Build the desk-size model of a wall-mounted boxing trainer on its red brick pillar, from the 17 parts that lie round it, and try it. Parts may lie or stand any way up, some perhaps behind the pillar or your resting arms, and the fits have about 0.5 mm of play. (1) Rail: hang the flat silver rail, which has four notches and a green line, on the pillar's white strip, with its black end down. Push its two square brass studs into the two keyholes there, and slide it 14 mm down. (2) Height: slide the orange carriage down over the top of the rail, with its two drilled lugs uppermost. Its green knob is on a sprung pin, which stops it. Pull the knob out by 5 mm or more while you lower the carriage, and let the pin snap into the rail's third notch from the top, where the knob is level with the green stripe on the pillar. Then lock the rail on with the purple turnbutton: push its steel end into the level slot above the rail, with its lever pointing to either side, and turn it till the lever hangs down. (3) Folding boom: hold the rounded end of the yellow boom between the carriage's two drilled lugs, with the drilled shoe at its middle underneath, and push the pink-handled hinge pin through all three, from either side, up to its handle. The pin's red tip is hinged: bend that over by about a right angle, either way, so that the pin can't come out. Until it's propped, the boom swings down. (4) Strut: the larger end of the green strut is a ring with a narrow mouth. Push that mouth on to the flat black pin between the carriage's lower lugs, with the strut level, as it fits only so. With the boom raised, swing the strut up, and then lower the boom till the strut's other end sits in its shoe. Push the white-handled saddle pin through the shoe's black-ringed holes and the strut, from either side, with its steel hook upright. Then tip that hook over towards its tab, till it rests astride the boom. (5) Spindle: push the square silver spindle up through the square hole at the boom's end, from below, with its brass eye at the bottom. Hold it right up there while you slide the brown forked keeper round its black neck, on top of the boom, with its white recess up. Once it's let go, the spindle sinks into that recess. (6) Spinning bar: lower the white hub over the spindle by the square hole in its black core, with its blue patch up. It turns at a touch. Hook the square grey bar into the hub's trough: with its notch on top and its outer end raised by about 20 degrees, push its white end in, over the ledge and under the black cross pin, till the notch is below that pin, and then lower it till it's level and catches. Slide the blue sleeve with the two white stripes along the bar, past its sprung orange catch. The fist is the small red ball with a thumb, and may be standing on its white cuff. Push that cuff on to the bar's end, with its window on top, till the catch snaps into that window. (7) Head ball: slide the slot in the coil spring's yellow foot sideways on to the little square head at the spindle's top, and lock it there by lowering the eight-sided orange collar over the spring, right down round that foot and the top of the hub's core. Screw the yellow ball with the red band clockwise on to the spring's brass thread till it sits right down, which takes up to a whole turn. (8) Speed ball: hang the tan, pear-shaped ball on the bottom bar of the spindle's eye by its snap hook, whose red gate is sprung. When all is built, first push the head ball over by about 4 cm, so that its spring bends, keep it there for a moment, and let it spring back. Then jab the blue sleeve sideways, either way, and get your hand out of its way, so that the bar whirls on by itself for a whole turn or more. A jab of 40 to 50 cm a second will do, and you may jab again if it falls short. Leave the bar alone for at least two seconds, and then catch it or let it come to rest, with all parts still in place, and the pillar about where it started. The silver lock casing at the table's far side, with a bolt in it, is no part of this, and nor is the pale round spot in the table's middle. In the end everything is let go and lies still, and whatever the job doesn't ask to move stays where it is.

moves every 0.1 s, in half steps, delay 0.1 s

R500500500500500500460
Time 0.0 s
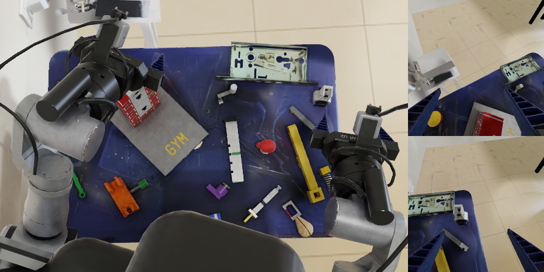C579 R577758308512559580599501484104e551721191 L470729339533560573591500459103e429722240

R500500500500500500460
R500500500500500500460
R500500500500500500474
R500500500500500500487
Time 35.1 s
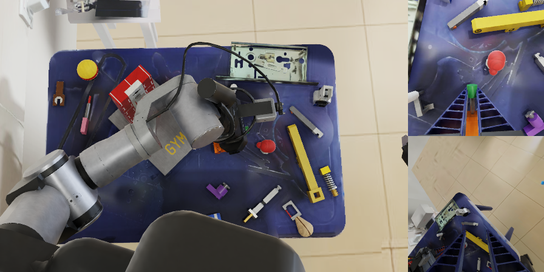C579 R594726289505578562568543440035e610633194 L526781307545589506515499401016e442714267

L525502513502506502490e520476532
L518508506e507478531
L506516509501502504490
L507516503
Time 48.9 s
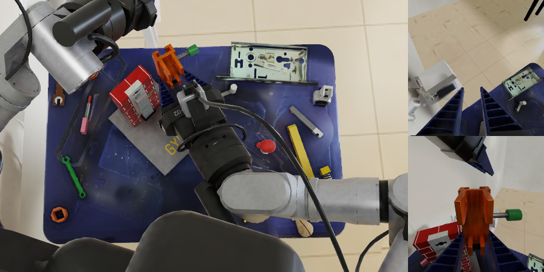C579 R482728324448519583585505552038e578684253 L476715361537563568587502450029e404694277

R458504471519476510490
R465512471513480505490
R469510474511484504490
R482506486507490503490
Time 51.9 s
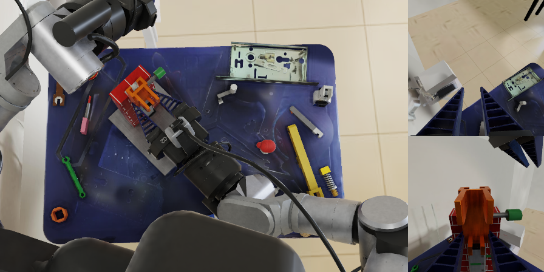C579 R469739315429499571571501571038e571699246 L476715361537563568587502450029e404694277

R500514500
R500512500
R502514500
R502512500
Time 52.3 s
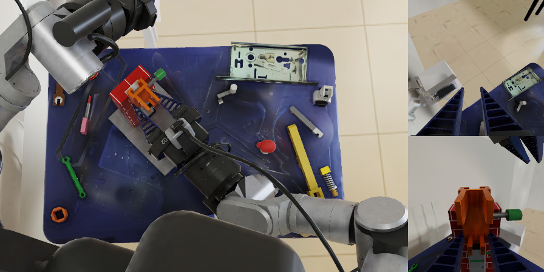C579 R469742315429499571571501571038e570700245 L476715361537563568587502450029e404694277

R500514500
R500514500
R502514500
R502512500
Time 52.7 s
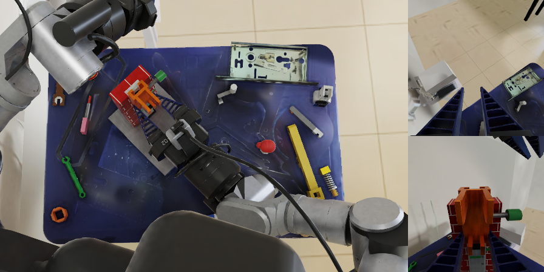C579 R469744315429499571571501571038e569701245 L476715361537563568587502450029e404694277

R500514500e495512489
R500514500e497512488
R502510502
R502506502
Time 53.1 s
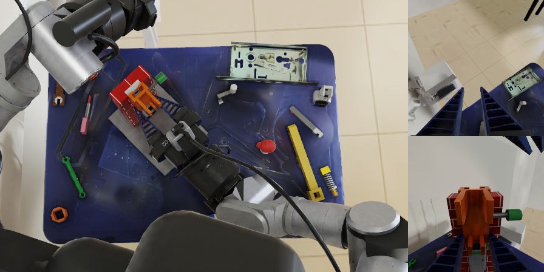C579 R469747315429499571571501571038e568703244 L476715361537563568587502450029e404694277

R500506502
R500506500
R502506500
R502506500
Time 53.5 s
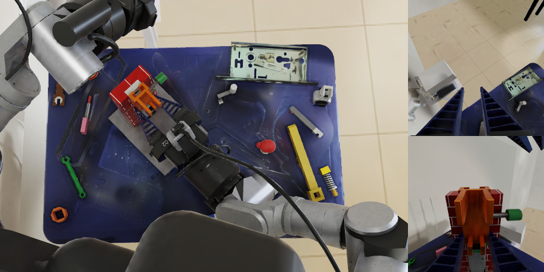C579 R469748315429499571571501571038e567703243 L476715361537563568587502450029e404694277

R500506500
R500504500
R500500500
hold
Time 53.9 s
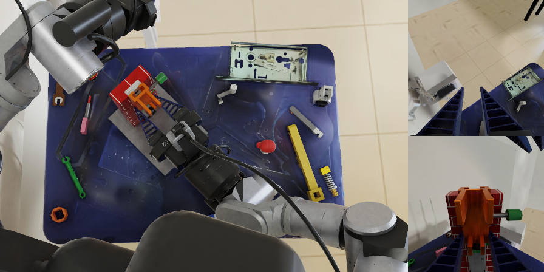C579 R469748315429499571571501571038e567703243 L476715361537563568587502450029e404694277

hold
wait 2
L521504491506500501500
L541508480515500503500
L562516465517506504500
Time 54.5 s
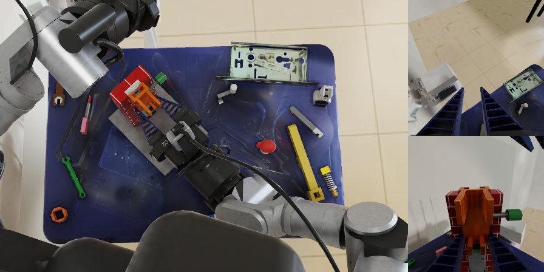C579 R469748315429499571571501571038e567703243 L478715360536561571587505451029e405695277

L565518463520508506500
L567518462522510505500
L545514473513508501500
L543516474513512501500
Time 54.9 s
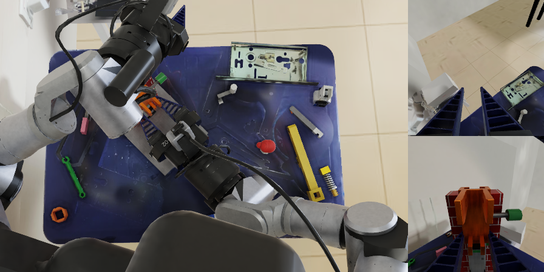C579 R469748315429499571571501571038e567703243 L490718354538551577584516448029e410702273

L553518471521516503500
L548524468515516503500
L533522476513522501500
L532522478517530502500
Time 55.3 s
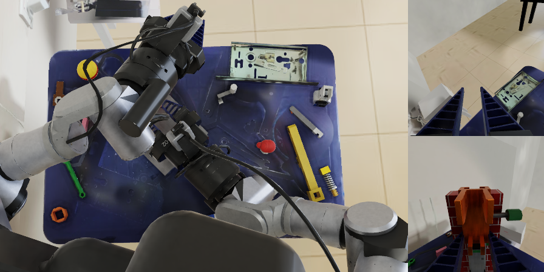C579 R469748315429499571571501571038e567703243 L500720348546541578577524442029e410706269

L515530484513532505500e457486483
L506528488510534506500e450468497
L487522499506534509500
L479524499503536512500
